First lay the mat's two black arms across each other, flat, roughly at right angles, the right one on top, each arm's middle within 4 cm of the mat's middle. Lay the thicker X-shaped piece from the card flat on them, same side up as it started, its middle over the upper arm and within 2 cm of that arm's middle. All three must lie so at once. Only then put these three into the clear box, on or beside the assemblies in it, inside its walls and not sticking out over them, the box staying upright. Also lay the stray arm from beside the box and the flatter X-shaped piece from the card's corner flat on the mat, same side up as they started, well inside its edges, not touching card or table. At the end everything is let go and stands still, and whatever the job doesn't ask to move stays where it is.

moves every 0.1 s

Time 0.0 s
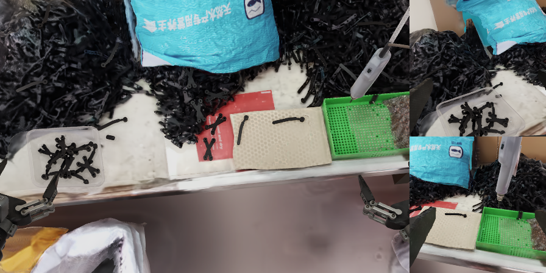C567 R582730333473527593596500528101e594740176 L418730331525528593596501474100e409741177

L507503503498500501500
L514505506497500501500
L527506509495501502491e476492512
L533509511494501502491e468489519
L538511511493503502487
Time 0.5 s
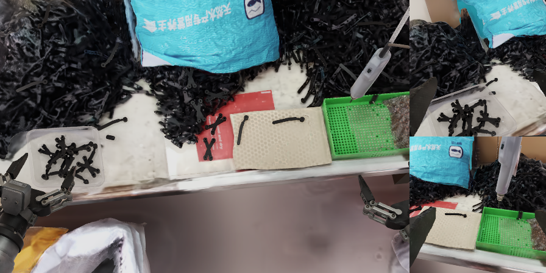C567 R582730333473527593596500528101e594740176 L427734336523537590597501475092e399738183

L537511511493502502491
L537508513494502502489e447471539
L538512511493503503493e447466547
L536513511492503504489
L536511511493502503492
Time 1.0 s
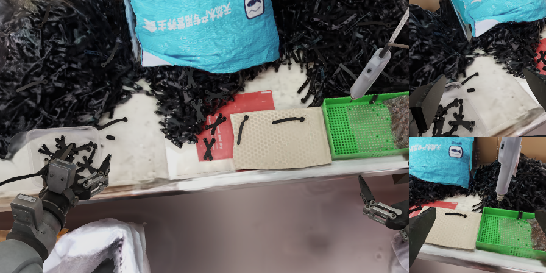C567 R582730333473527593596500528101e594740176 L443740343523550584596500473076e379729205

L535510512494502503489
L535511512493502503493e483483564
L534511513493502503489e490484566
L533509514494501503492
L533509514494501503489
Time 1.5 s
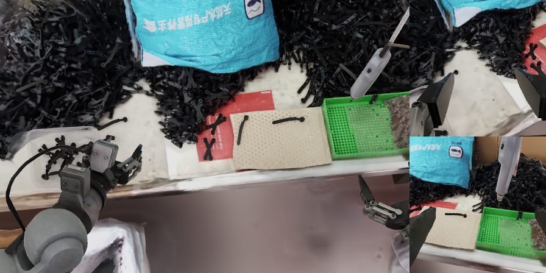C567 R582730333473527593596500528101e594740176 L458745349521560577596500473062e374724232

L535509514494502503493e511493560
L533510515494502503489e514492558
L533510515493501503492
L532510515493500503489
L533509515494501502493e525495547
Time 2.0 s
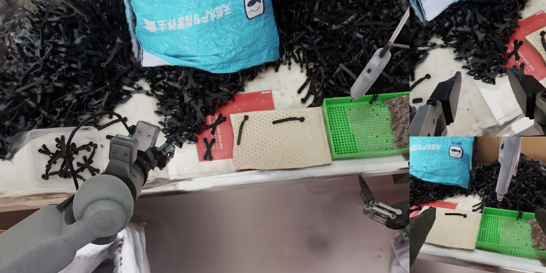C567 R582730333473527593596500528101e594740176 L476752356520572567596500471046e384724262

L532510514494501503489e525492543
L530511515494500503492
L531511515493501503489
L530512514493501503493e530489536
L530510516494500503490
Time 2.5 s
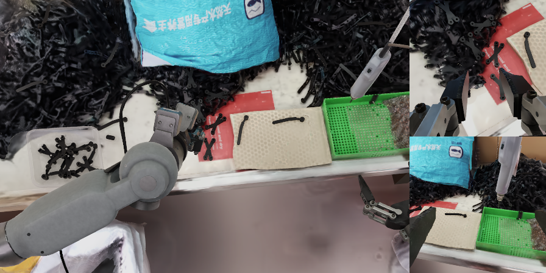C567 R582730333473527593596500528101e594740176 L492758363518580557595500470031e398720282

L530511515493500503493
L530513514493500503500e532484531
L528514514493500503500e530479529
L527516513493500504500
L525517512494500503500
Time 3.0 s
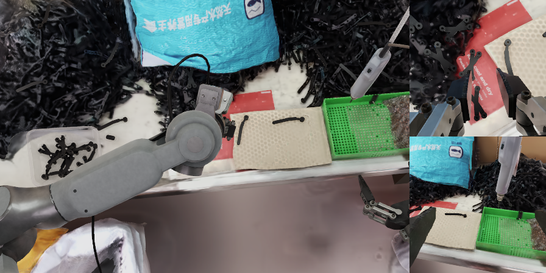C567 R582730333473527593596500528101e594740176 L507764369515587547595500469026e413715295

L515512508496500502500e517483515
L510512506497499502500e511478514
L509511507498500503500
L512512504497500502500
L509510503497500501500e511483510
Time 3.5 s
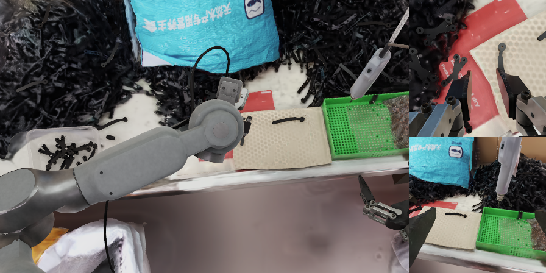C567 R582730333473527593596500528101e594740176 L515771371513591540595500469026e421709301

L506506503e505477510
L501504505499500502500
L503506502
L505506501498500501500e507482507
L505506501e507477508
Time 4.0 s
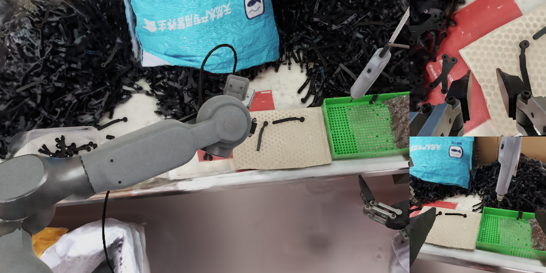C567 R582730333473527593596500528101e594740176 L518774372513592537595500469026e424702305

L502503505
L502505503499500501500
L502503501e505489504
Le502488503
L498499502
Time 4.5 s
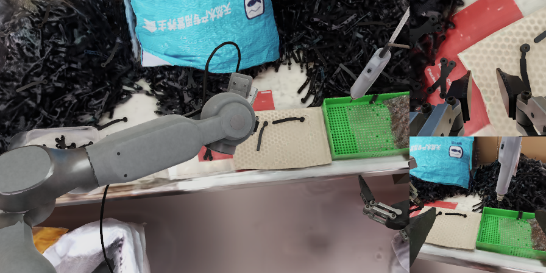C567 R582730333473527593596500528101e594740176 L518775373512592536595500469026e426696307

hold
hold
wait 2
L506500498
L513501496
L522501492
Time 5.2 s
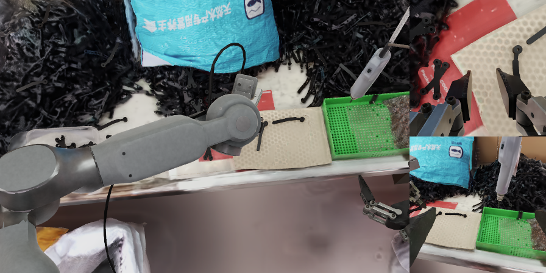C567 R582730333473527593596500528101e594740176 L521775372512592536595500469026e428696307

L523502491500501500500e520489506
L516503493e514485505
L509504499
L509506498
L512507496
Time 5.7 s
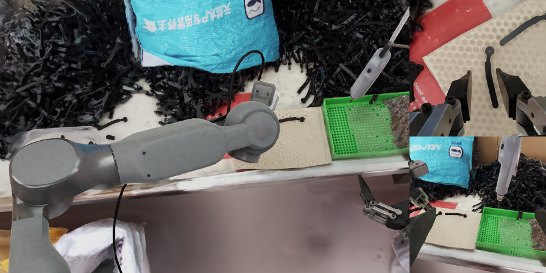C567 R582730333473527593596500528101e594740176 L530776369512592536595500468026e435693309

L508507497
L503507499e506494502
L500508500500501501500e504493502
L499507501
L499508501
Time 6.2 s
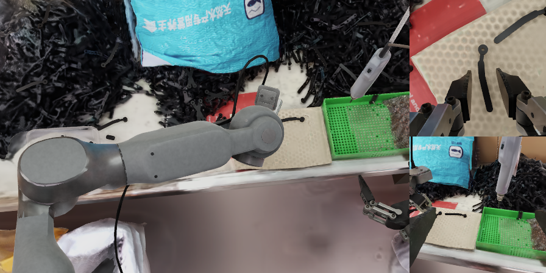C567 R582730333473527593596500528101e594740176 L532780369512592536594500467026e438692310

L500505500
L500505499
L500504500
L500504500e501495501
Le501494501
